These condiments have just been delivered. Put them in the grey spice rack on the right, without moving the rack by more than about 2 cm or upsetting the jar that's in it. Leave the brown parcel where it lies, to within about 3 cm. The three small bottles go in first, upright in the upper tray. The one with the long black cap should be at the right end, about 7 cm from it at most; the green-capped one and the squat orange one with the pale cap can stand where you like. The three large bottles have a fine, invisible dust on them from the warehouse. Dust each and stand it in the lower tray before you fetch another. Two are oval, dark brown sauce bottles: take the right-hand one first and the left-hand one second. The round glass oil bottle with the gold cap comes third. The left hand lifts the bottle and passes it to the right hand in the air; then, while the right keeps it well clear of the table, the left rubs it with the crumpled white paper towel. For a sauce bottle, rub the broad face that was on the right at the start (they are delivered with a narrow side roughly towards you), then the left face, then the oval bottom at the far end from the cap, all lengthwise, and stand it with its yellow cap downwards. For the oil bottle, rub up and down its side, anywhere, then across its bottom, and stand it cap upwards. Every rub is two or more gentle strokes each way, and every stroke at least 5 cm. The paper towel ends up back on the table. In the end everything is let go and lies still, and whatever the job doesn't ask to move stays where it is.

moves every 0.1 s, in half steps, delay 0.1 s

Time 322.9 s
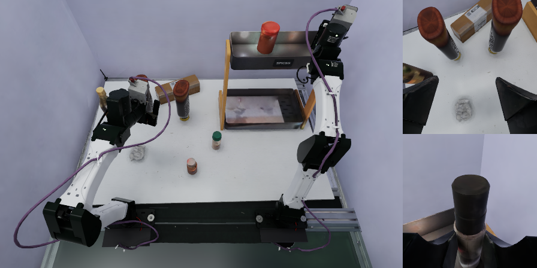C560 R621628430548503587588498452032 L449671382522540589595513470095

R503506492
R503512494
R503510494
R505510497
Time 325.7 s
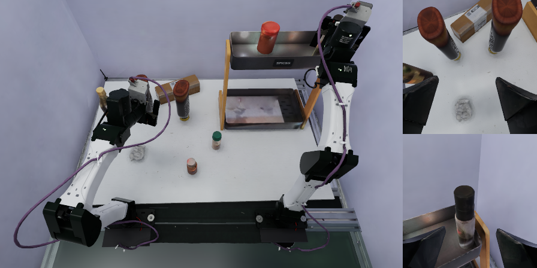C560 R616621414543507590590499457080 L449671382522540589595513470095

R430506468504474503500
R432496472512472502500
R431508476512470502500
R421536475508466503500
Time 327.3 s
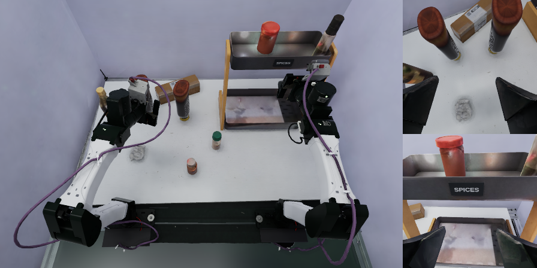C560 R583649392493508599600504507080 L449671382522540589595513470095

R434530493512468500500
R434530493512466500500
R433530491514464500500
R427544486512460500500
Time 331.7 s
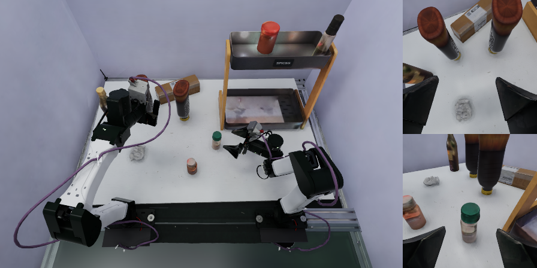C560 R531707367413501549549501587080 L449671382522540589595513470095

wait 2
R482506509
R463510516
R465510518
R467498531502506502500
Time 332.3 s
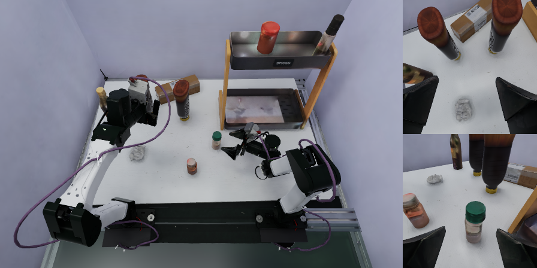C560 R526711365411503545545504589080 L449671382522540589595513470095

R477486543508510503500
R474484544508510503500
R475488540506510503500
R482486538504510503500
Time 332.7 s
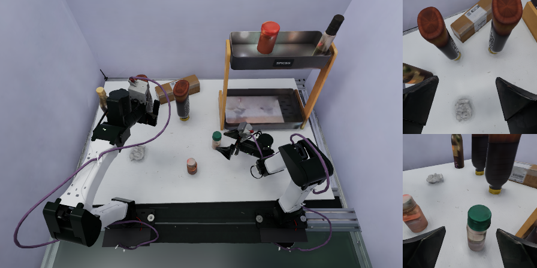C560 R522712368411503545545503589080 L449671382522540589595513470095

R489484533503510505500
R491484531503508505500
R489486531503508505500
R485486530503508505500
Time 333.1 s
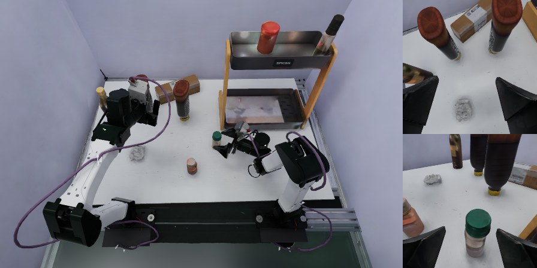C560 R521713369411503546546502589080 L449671382522540589595513470095

R483486530503508505500
R489484529503508505500
R496482526503508505500
R498480524503508505500
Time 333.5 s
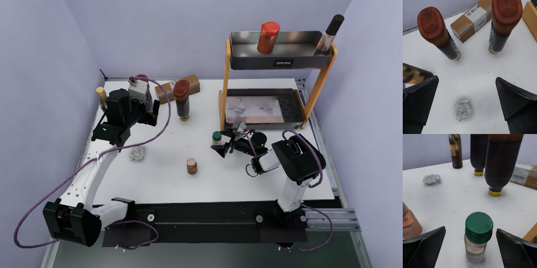C560 R518714371411503546546502589080 L449671382522540589595513470095

R500480522503508505500
R498480522503506505500
R498482522503506505500
R499484518501506504500
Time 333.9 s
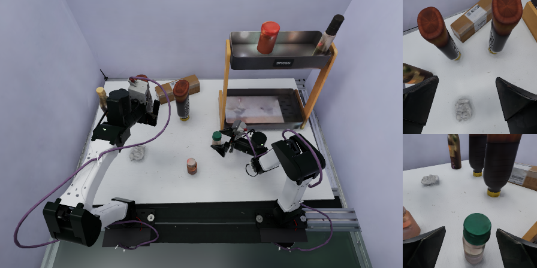C560 R518713372412502547547501588080 L449671382522540589595513470095

R500492510
R501498504
hold
hold
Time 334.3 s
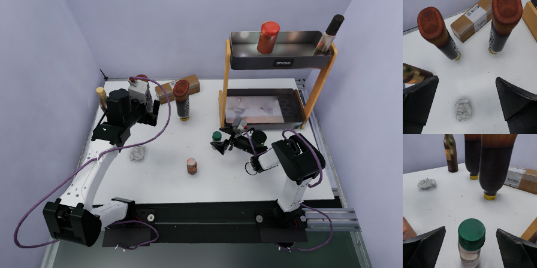C560 R518711374413501549549502587080 L449671382522540589595513470095

hold
hold
R500500498500498498460
R500500498500498498460
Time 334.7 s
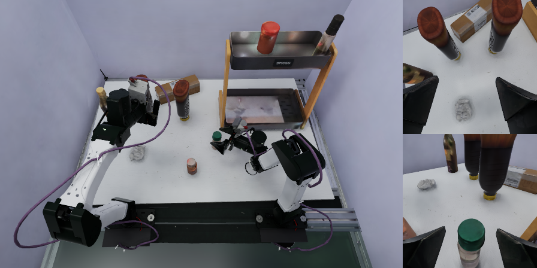C560 R518711374413501550550502587065 L449671382522540589595513470095

R500500498500498498460
R500500498500498500460
R500500498500498500460
R500500498500500500460
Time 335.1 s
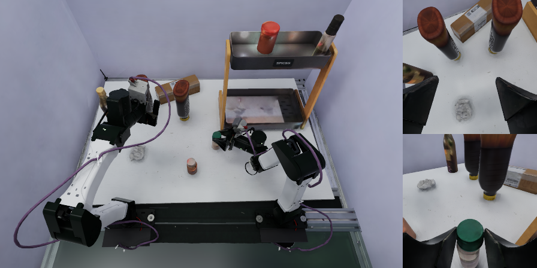C560 R518711374413501550550502587041 L449671382522540589595513470095

R500500498500500500460
R500470500
R500440500
R509406508502504500490
R515376519506506503490
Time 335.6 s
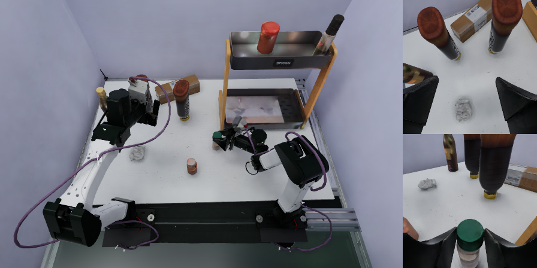C560 R518706373413502550550503587041 L449671382522540589595513470095

R525368531506512503490
R537378536500514500490
R546388540496518499490
R550388543494520499490
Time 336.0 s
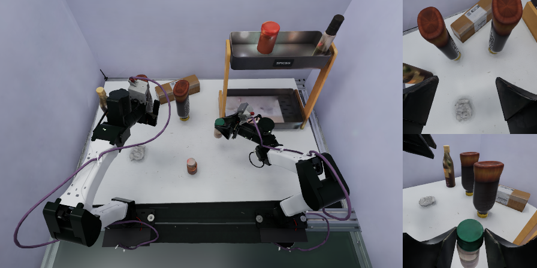C560 R522684378415497553553499585041 L449671382522540589595513470095

R552386543496522501490
R554380543496524501490
R559376546496526501490
R562370545495526503490
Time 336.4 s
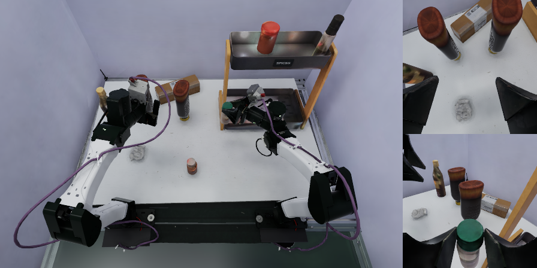C560 R528665384421497561561499579041 L449671382522540589595513470095

R564368545497528504490
R564370543497528504490
R564372541497528504490
R564374543497528504490
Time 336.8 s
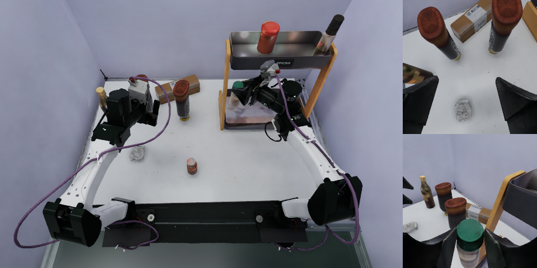C560 R537642390428495569569498572041 L449671382522540589595513470095

R563384547495528505490
R564396553493528505490
R564406553491528505490
R566404552493530505490
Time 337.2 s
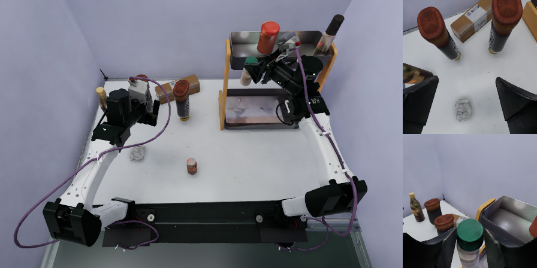C560 R545620396436492577577498564041 L449671382522540589595513470095

R565404545495530505490
R564404543497528508490
R549442532495522505490
R532482526493516505490
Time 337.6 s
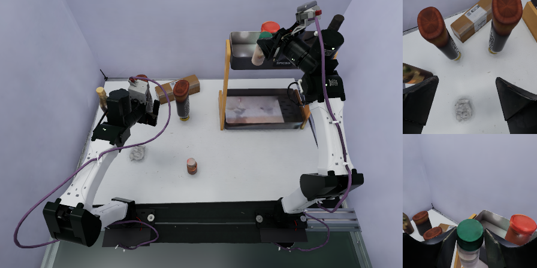C560 R553601401445488583584498555041 L449671382522540589595513470095

R519516519491510505490
R513518518493508503490
R511510518497506504490
R511506518500506502490
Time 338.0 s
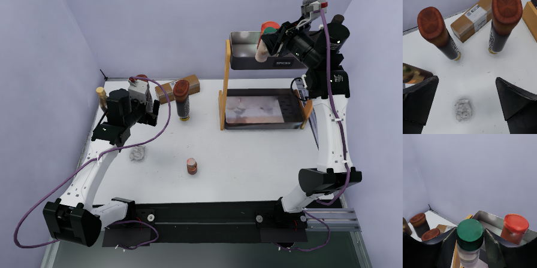C560 R554603401447491585585500553041 L449671382522540589595513470095

R509506518
R508504515
R506502511
R503498507
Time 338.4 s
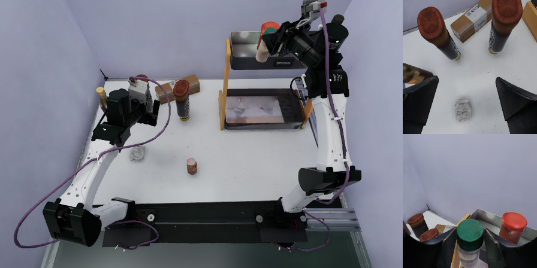C560 R555604403449492586586502551041 L449671382522540589595513470095

R500494502
R498490498
R498492498
R498496498
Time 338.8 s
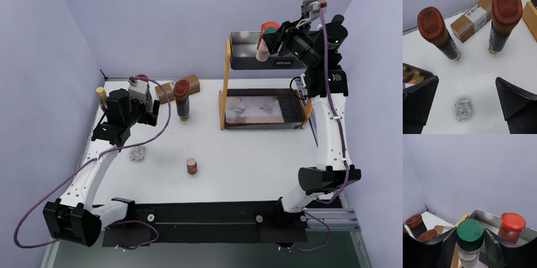C560 R555604403450491586586501551041 L449671382522540589595513470095

R498496498
R499498496
R499498496
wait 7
R488498526
R479496553504500499490
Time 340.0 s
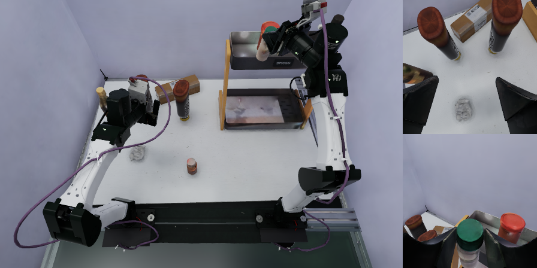C560 R555604403450491586586501551041 L449671382522540589595513470095

R474496571
R468514584
R464520583503502496490
R466516571505502497490
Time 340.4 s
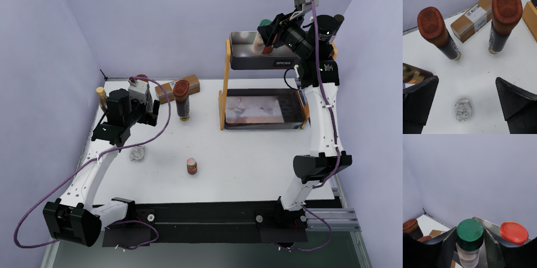C560 R552605414449490585586501551041 L449671382522540589595513470095

R466530559501502494490
R466542549497504493490
R467542539497504493490
R469548527495504493490
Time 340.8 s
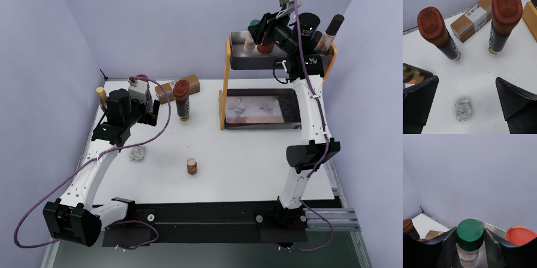C560 R547613424449494586586502551041 L449671382522540589595513470095

R473550518493502493490
R480554513491502492490
R483548507493502493490
R484532501497502493490
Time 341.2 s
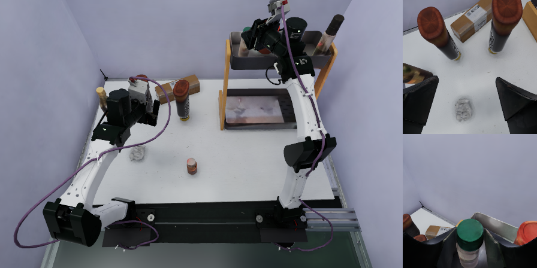C560 R543622427449501586586504551041 L449671382522540589595513470095

R488520498
R491500490507502497490
R496490487511502498490
R497490483511502498490
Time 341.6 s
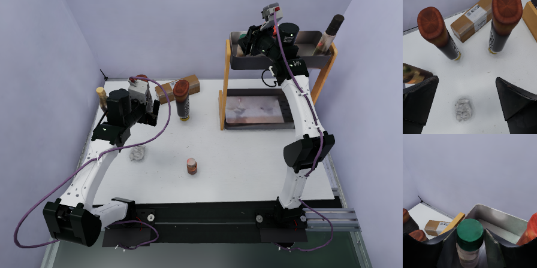C560 R542628428449504586586504551041 L449671382522540589595513470095

R496492485509500497490
R496498487507500497490
R496504489
R496504489
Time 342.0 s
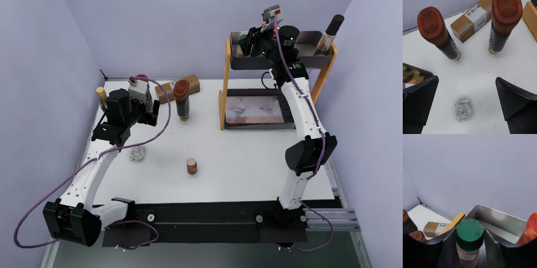C560 R542628428449501586586503551041 L449671382522540589595513470095

R496504489
R495504491
R495504491
R495504491
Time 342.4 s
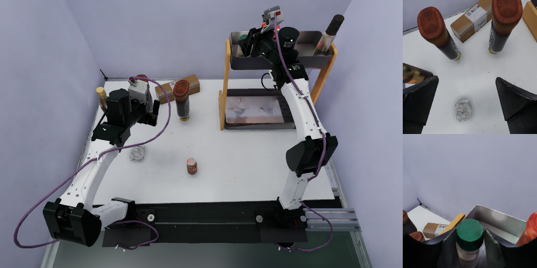C560 R542628428449500586586503551041 L449671382522540589595513470095

R495504491
R495504491
R495504491
R497504493
R499504496
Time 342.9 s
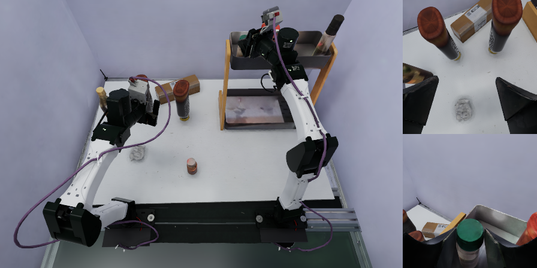C560 R542628427449500586586501551041 L449671382522540589595513470095

R500504498
hold
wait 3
R500504500498500500524
R500502500498500500524
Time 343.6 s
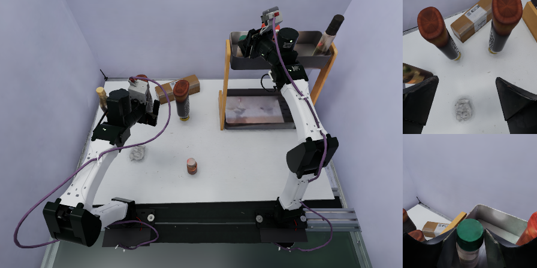C560 R542628427449500586586501551041 L449671382522540589595513470095

R500504500498500500523
hold
R503460496
R505426493
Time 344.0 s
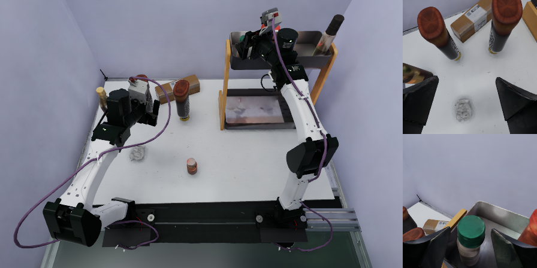C560 R542630426449503586586502551063 L449671382522540589595513470095

R512424465502496498517
R517456444498492498517
R521518435485488493510
R515542423483482491500
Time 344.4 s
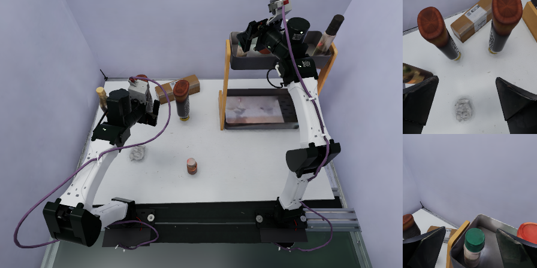C560 R543617418448501585585500552080 L449671382522540589595513470095

R510534416491478492500
R501536411495474493500
R495524432499476494500
R485528441503474494500
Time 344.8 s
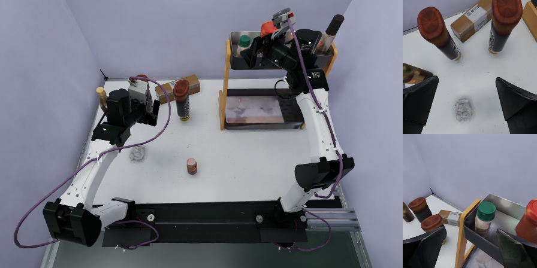C560 R544622406442507581581501558080 L449671382522540589595513470095

R480540448503474496500
R475564443499470496500
R479544456503474496500
R472536459507472497500
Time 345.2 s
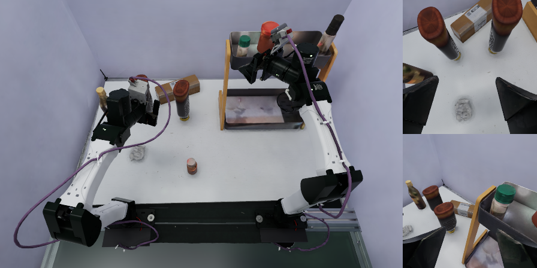C560 R542631395433512573574502568080 L449671382522540589595513470095

R466538458508470499500
R463556453506466499500
R468546462506472499500
R461544463508468499500
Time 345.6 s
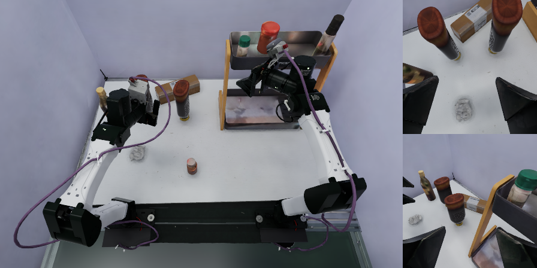C560 R539639388425513565566502575080 L449671382522540589595513470095

R458546461508466499500
R455560454506462499500
R461548463506468499500
R461550463506468501500
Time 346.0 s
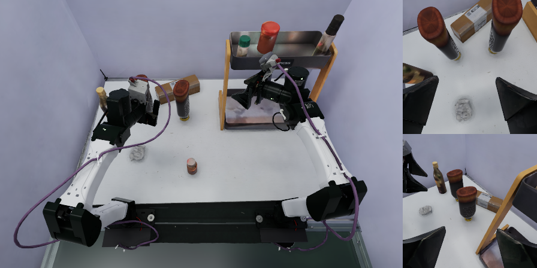C560 R534648382418514555556502583080 L449671382522540589595513470095

R460552461508468501500
R457564454506464501500
R464550462506468501500
R463548464508468501500
